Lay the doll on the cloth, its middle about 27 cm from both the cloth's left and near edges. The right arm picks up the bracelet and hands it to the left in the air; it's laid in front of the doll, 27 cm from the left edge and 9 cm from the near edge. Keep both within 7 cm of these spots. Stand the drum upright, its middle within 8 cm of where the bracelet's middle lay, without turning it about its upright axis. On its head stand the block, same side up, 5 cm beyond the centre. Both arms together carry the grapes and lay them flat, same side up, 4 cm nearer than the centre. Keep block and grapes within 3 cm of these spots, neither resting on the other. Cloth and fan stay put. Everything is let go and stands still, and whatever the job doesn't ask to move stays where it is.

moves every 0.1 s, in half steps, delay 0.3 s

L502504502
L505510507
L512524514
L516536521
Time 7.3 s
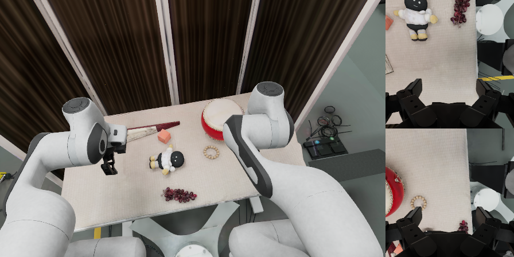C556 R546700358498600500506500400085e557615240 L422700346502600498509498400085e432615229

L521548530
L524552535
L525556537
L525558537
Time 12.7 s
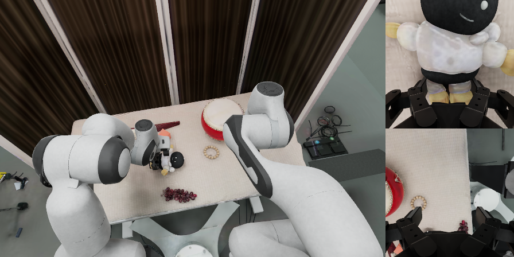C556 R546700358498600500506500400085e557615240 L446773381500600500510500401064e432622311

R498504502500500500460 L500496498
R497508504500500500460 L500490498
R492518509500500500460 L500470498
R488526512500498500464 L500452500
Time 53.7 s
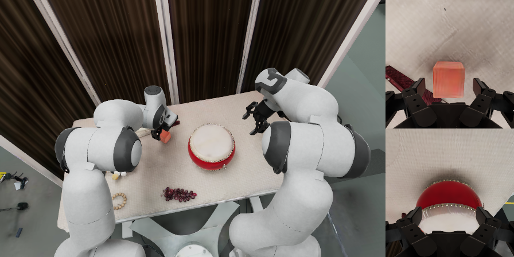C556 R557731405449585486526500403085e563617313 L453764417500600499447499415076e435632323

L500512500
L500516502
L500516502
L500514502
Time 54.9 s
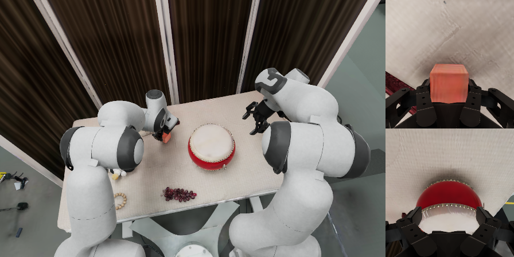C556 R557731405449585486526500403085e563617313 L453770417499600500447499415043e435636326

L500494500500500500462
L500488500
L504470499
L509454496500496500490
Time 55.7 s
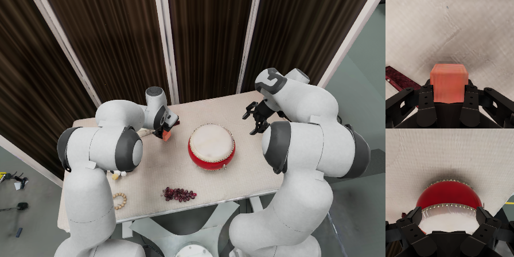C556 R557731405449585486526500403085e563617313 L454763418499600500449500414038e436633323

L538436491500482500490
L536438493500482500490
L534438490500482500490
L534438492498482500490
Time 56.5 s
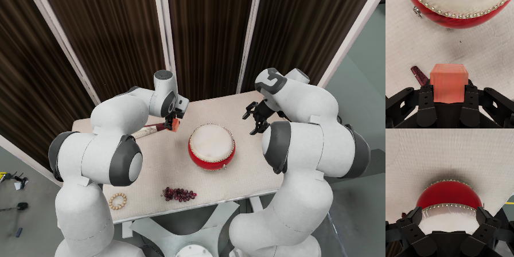C556 R557731405449585486526500403085e563617313 L467739415499600500470500405038e439623312

L561486487500482500490
L568494486500482500490
L570500487500482500490
L567502488500482500490
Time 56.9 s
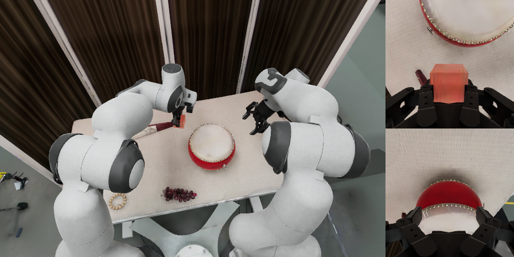C556 R557731405449585486526500403085e563617313 L477730413500600500483500401038e441621309

L569502491500482500490
L569502489500482500490
L569502489500482500490
L563502490500484500490
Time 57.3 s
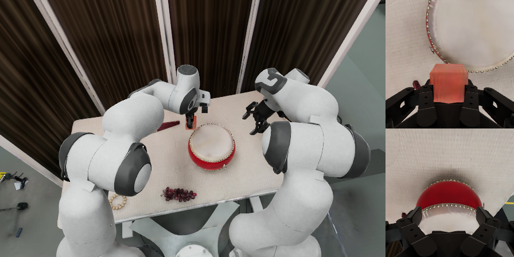C556 R557731405449585486526500403085e563617313 L493729410500600500498500400038e446622309

L540500495500490502490
L529506497498492502490
L527510499498492500490
L531512496500494498490
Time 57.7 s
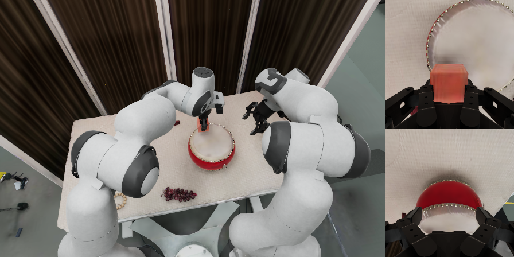C556 R557731405449585486526500403085e563617313 L506730408500600500510500400038e451624310

L523508494
L513506498500496500490
L506510499
L510514500
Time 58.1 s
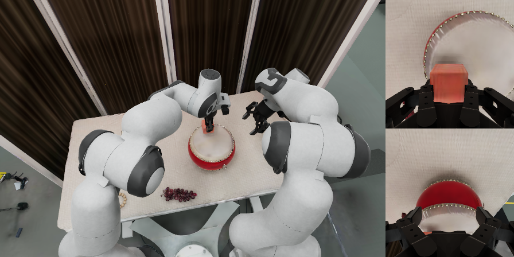C556 R557731405449585486526500403085e563617313 L512732407500600500514500401038e453626311

L512512500500498500490
L508506501
L504508501
L502512500
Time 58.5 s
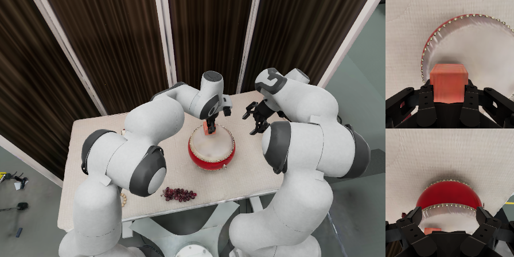C556 R557731405449585486526500403085e563617313 L513735406499600499516499401038e454627312

L502510500
hold
hold
hold
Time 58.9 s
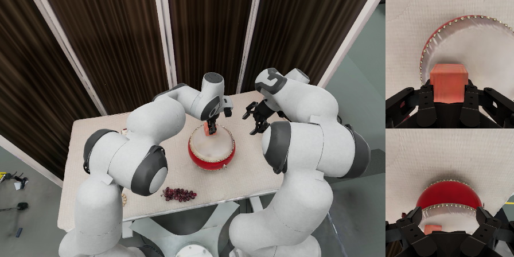C556 R557731405449585486526500403085e563617313 L514736406499600499517499401038e455628313

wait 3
L498500500500500500538
L498500500500500500538
L500500500500500500538
L500500500500500500531
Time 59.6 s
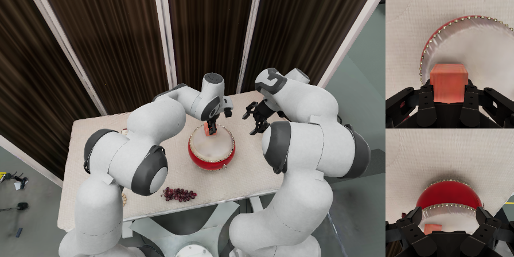C556 R557731405449585486526500403085e563617313 L514737406499600499517500401038e455628313

L500500500500500500523
L500500500500500500515
L500500500500500500507
hold
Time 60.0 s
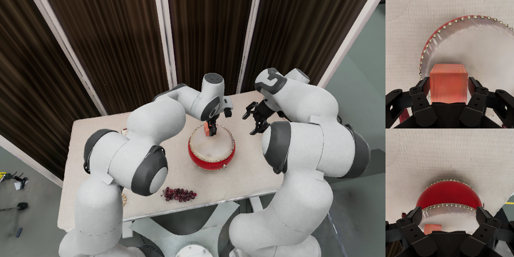C556 R557731405449585486526500403085e563617313 L514737406499600499517500401065e455628313

hold
R496500497500500500488 L500494500
R491500492500502500488 L500488500
R477498479500504498491 L500474500
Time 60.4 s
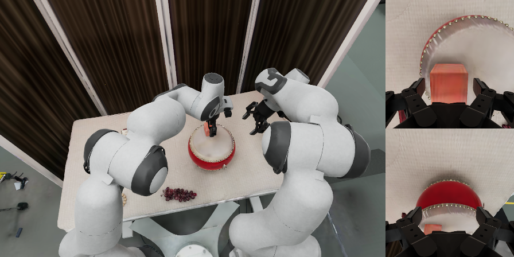C556 R557731405449585486526500403085e563617313 L514737406499600499517500401076e455628313

R469496470501504496500 L498464498
R457494459501506494500 L494454491499500496504
R452494454501508494500 L489450482499502494500
R449496449501508494500 L479460470500504492500
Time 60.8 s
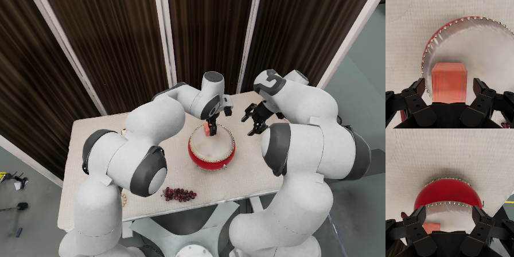C556 R554731402449585486525499403073e562615310 L514733407499600500517500401076e454627311

R449496449501506494500 L475472461500506492500
R450494452501508494500 L472494454498506487500
R450494452501508494500 L469508451499506485500
R450494452501508494500 L465520450501506486500
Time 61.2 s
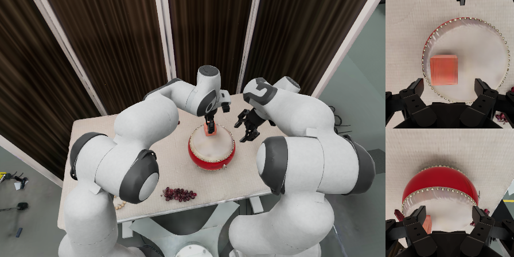C556 R546730394452587489521499402073e557611301 L512724404502600500516500401080e451622307

R448496451501508494500 L467524449501506486500
R450496452501508496500 L469524447501506486500
R450494452501508496500 L467524449501506486500
R450494452501508494500 L467522449500506488500
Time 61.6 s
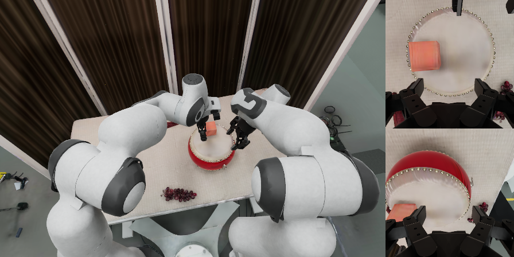C556 R534728382455589492515499401073e552608287 L504726393512599499511498401080e444616297

R448494451501506494500 L467522447500506488500
R449496449501506494500 L469522449501506486500
R450494452501508494500 L467524449501506486500
R452498454501508494500 L467524449501506486500
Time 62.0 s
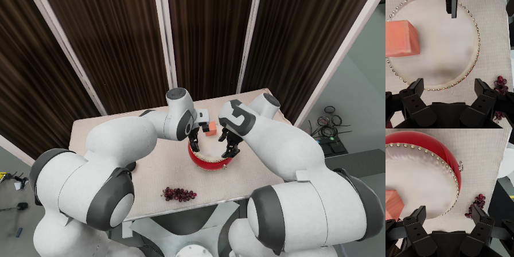C556 R523727372457590494510498401073e548607275 L497731382520598498507497400080e440612290

R450500454501508494500 L469522451503506486500
R455514457501508494500 L469522451503506486500
R459524460501508494500 L465524449501506486500
R462540462501508494500 L467524451501506486500
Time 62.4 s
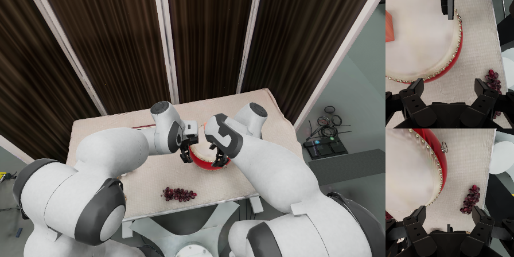C556 R513726362460592496506498400073e546608263 L490736372529596498502497400080e437610283

R464548467501508494500 L466522453501506486500
R463552469501508494500 L468526453500506488500
R461554468501508496500 L470528454500506488500
R463552469501508496500 L472532456501506486500
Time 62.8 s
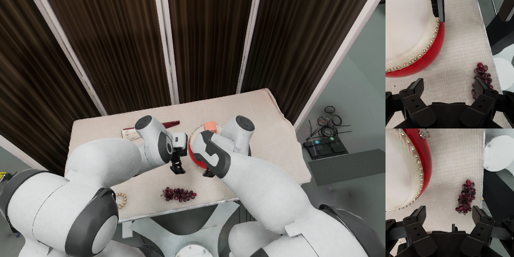C556 R505732353463593499500499400073e545610257 L483741361538593496498497400080e435608278

R463554469501506494500 L473534458501506486500
R461552468501506494500 L471536458501506486500
R461552470501508496500 L473538460501506486500
R477530483 L486524479502504490500
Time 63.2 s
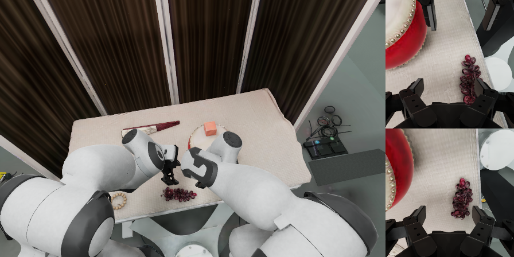C556 R498742346466594501495499400073e544609262 L477747352545589495493498400080e434608276

R480526486501504496500 L489520484501502492500
R478524486 L491516484501504494500
R474534479501504496500 L484524475500504492500
R484522489 L488516486
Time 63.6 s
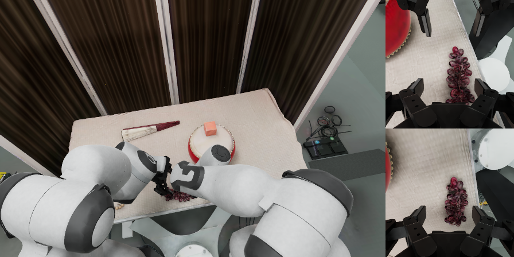C556 R492751341469595502491499400073e542608272 L472754344551586494490499401080e433608278

R487514495 L495510495
R487512493500502500500 L497508493501502496500
R486516489 L496512491
R487514493 L495510493
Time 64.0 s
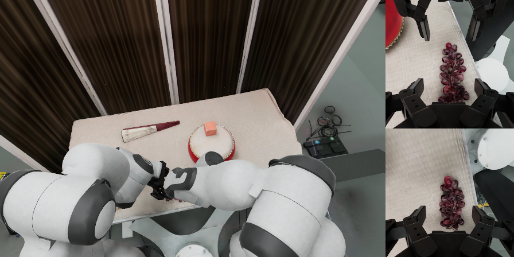C556 R489756338472596503489500401073e539608278 L469757341554584493488499401080e433609280

R487510495500502500500 L497508495501502496500
R491508496 L498504498
R491508494 L497506495
R491508494 L495506495501500496500
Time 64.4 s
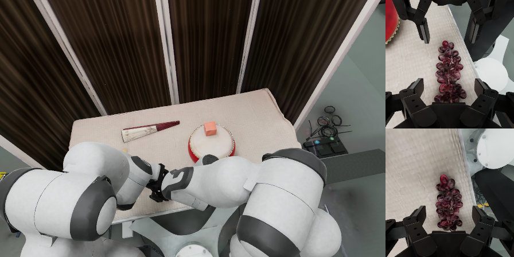C556 R487758336472596503487500401073e538609282 L468759339556583492487499401080e433609282

R491508496500502498500 L499506496
R492504500
R496500501 L503500505
L503500505
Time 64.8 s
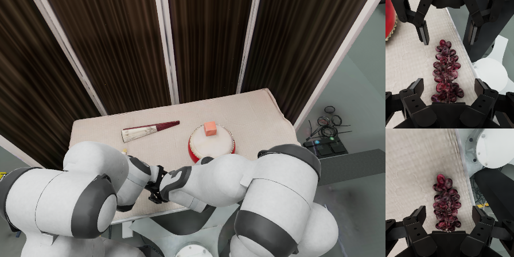C556 R486760335472596503487500401073e537609284 L467760337557582492486500401080e433609283

hold
hold
hold
hold
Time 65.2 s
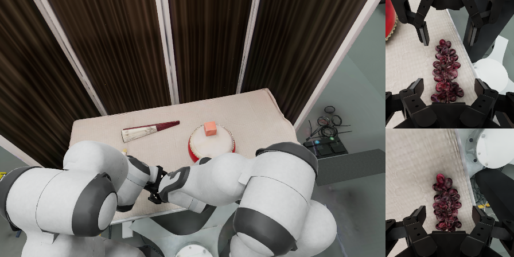C556 R485760335473596504486500401073e536609285 L467760337557581492486500401080e433609283

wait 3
R497512504500494502500 L498510500500496500500
R495522507502488502500 L498522500500490500500
R496534509500490500500 L496532501500490502500
R498534510 L500532502
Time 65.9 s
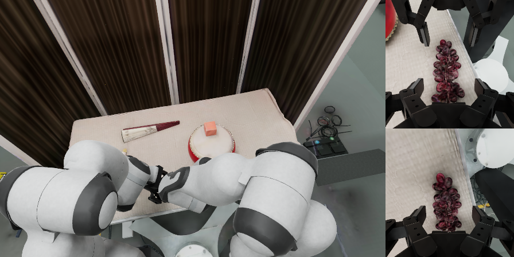C556 R485760335473596504487500401073e536610287 L467760338558581492487500401080e433610284

R499528504500498500500 L501526504500498500500
R499522504 L500520502
R500516502502498500500 L498514500
R500514502 L498512502
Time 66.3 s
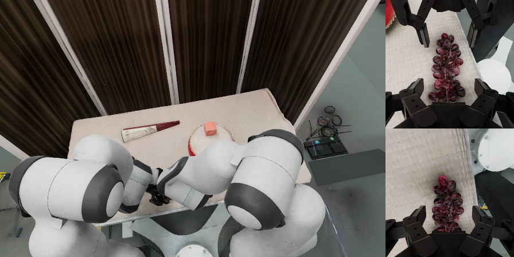C556 R484766336472596502492500400073e533612297 L467766337558581495492499400080e435611290

R500514500 L498512502
R500516500 L498516502
R500518500 L498514502
R500512500500500500460 L498508502502498500460
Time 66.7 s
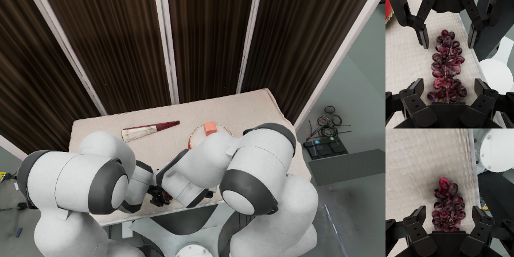C556 R484769336472596502493500400073e532615303 L467769337558581495492499400080e436613294

R500506500500500500460 L498504500502498500460
R502502500500500500460 L500500500500498500460
R502500500500498500460 L498500500500500502460
R502500500500498500460 L498498500500500502460
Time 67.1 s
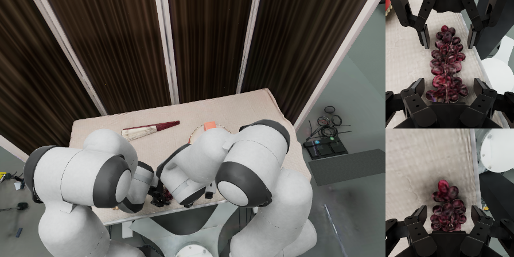C556 R484772336472596502493500400065e530617307 L467772338558581496493500400073e436614297

R501502496498500500460 L498500502500500502460
R501502496498500500460 L498500502500500500460
R501502496500500500460 L498500502500500500460
R501502496 L498500502500500500460
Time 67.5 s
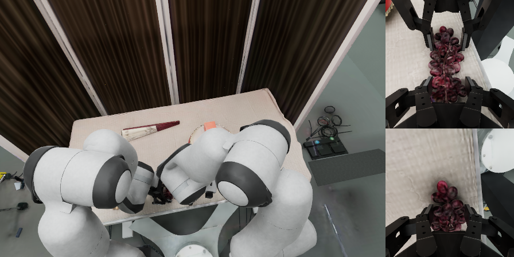C556 R484772337472596502494501400047e530617307 L467771337558581496493500400050e436614297

R501502496
hold
hold
hold
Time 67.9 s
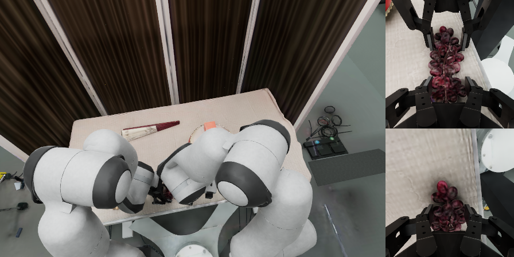C556 R484772337471596503493501400047e530617307 L467771337558581496493500400050e436614297

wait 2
R501502496
R501502496
R501496496 L498494502
R501490496 L498488502
R504474501 L501472504
R509460504 L506458509
R517444509500496500490 L514442513500498500490
R520440512 L517438516500496500490
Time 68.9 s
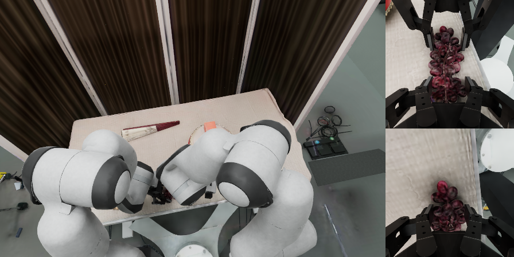C556 R484771337472596502493500400047e531616304 L466770337558581495493499400050e436613295

R525436521498494498490 L520434522502494500490
R526440523500494498490 L522436525502494500490
R526440523498494500490 L524438525500494500490
R528442524500494502490 L526438525500494500490
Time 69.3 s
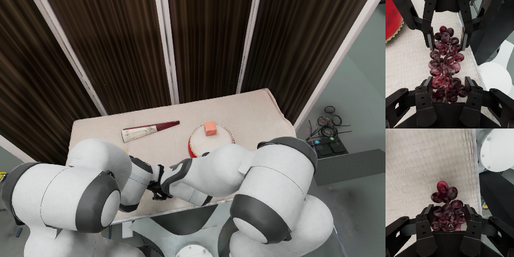C556 R487760340472596502495501400047e537610287 L469760340558581496495499400049e434610284

R528440526500492500490 L525438527500494500490
R528440526500494500490 L525438527502494500490
R526440525498494500490 L523438527500494500490
R526440525498494500490 L523438527500494500490
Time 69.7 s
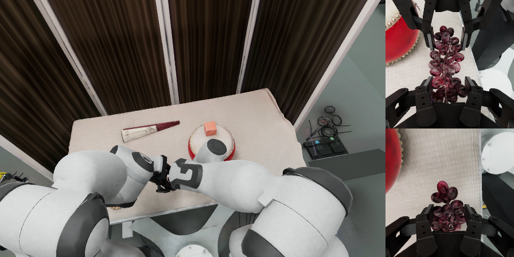C556 R491749344472596501499500400047e542608272 L473749344558581498498499400049e432607273

R529450530498494500490 L527446532500494500490
R532458533500492500490 L530456534502494500490
R540476538500492500490 L537472540502494500490
R545484543500494500490 L542482545502494500490
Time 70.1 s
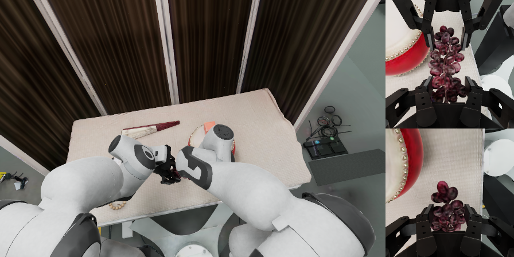C556 R497736351472596499503500400047e544609261 L479736350558581501503499400049e430607264

R548496548500494500490 L548494550500494500490
R549502552500492500490 L547500554500492500490
R549502554500492500490 L547500554502492500490
R549502554500492500490 L547500554502492500490
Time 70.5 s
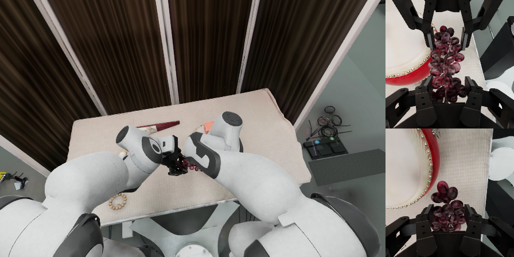C556 R504731359472596499507501400047e544609262 L487731357558581503507499400049e432607266

R549500552500494500490 L549498554502494500490
R549502554500494500490 L549500554500494498490
R549502552500494500490 L547500552500494498490
R542502547500494500490 L542500547502494500490
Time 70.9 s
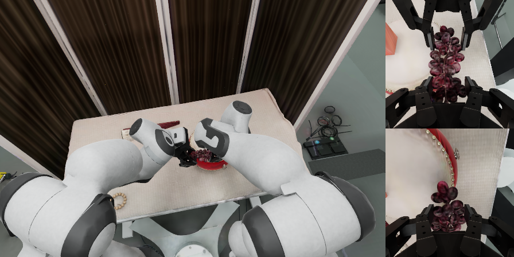C556 R514732370472596497511500401047e545607273 L496732367557582506511499401049e436608277

R531500530 L530498532
R524504523500496500490 L522502525502496500490
R519508520 L519506520
R520510522 L520510522
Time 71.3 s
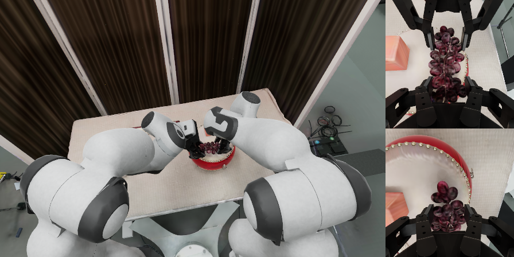C556 R522733379472596496515500401047e547607283 L504733376557581508514499401049e439610285

R517508516500498502490 L517506517
R510506510 L510504510
R507506505 L507506507
R509510506 L509510508502498498490
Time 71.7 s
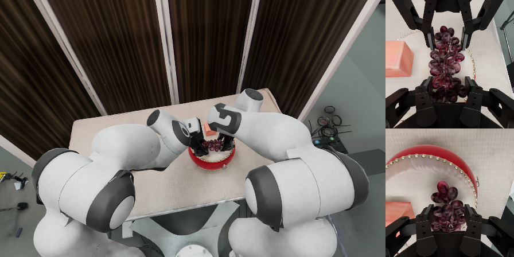C556 R526735383473596496516500401047e549608288 L508734380557582508516499401049e441612290

R511512508 L510510510
R507504505 L507504507
R505504505 L505502507
R504506503 L503504505
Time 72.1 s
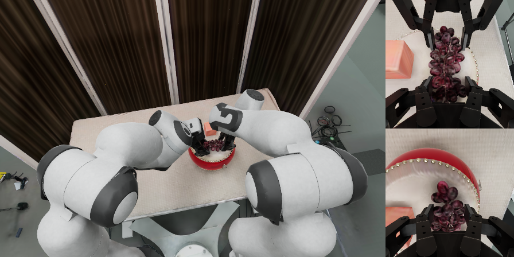C556 R527737385472596495517500401047e550608291 L510737381557582509517499401049e443613293

R504506501 L503504505
R504502501 L503500505
L502498502
L502498502
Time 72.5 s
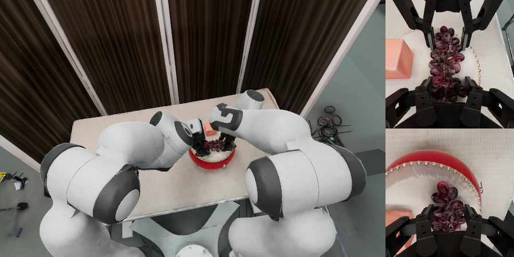C556 R527739385472596495517500401047e550609293 L510739382557581509517499401049e443614294

L502498502
hold
hold
hold
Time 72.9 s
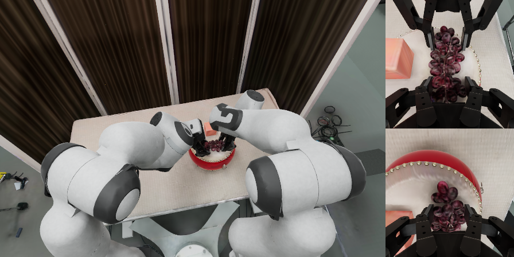C556 R527739385472596495517500401047e550609293 L510739382557581509517499401049e443614295

hold
hold
R500500500500498498530 L500498500500500500530
R500500500500498498530 L500498500500500500530
R500500500500498500530 L500498500500500500530
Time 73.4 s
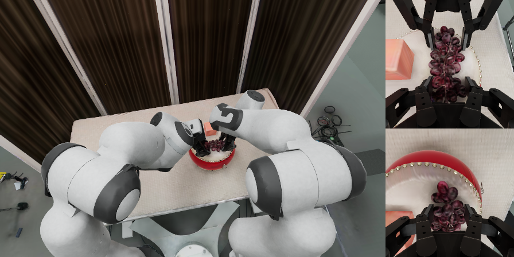C556 R528739385472596495517500401047e550609293 L510739382557581510517500401049e443614295

R499498504502500500523 L500504492498502502523
R498492512502500500515 L500506488496502501515
R499496506502500500507 L501502494498500500507
hold
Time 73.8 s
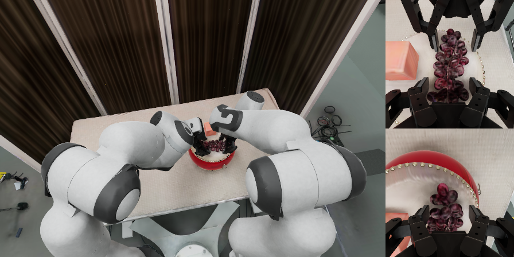C556 R528739384472596494518499402066e550609293 L510738383557581511518501402068e443614295

hold
hold
hold
hold
